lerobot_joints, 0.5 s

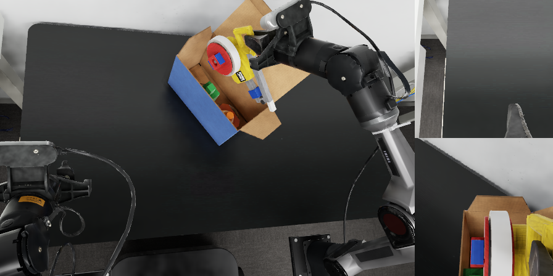R joints 23 108 -108 10 47 -13, 485 -74 330, 62 41 -67, 54 -84 -1, 13. L joints 11 58 -49 -9 53 14, 259 318 269, 56 -3 -83, -6 -100 -1, 41. Camera 163 197 850, 22 -27 -94, -12 -96 25
{"right_j1.pos": 22.8, "right_j2.pos": 107.9, "right_j3.pos": -108.0, "right_j4.pos": 9.8, "right_j5.pos": 47.2, "right_j6.pos": -13.0, "right_grip.pos": 13, "left_j1.pos": 10.5, "left_j2.pos": 57.9, "left_j3.pos": -49.4, "left_j4.pos": -9.0, "left_j5.pos": 52.7, "left_j6.pos": 14.3, "left_grip.pos": 41}

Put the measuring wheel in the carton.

{"right_j1.pos": 23.1, "right_j2.pos": 117.9, "right_j3.pos": -111.9, "right_j4.pos": 6.4, "right_j5.pos": 43.9, "right_j6.pos": -12.7, "right_grip.pos": 0, "left_j1.pos": 10.5, "left_j2.pos": 57.9, "left_j3.pos": -49.4, "left_j4.pos": -9.0, "left_j5.pos": 52.8, "left_j6.pos": 14.2, "left_grip.pos": 40}
